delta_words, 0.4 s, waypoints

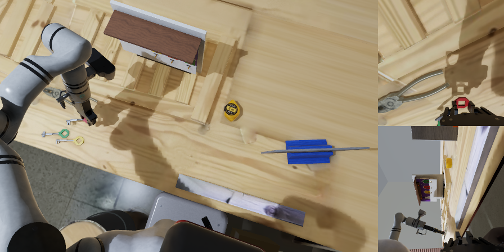R 50 768 -112, -47 6 88, 3 100 -5, 17. L -323 753 197, -22 94 -25, 73 -1 -68, 28. Camera 794, 0 97 22, 100 0 0

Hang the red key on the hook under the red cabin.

R right 0 tipaway 0 open 1 L right 68 up 27 away 30 tipaway 13 ccw 13 tipright 18 close 13
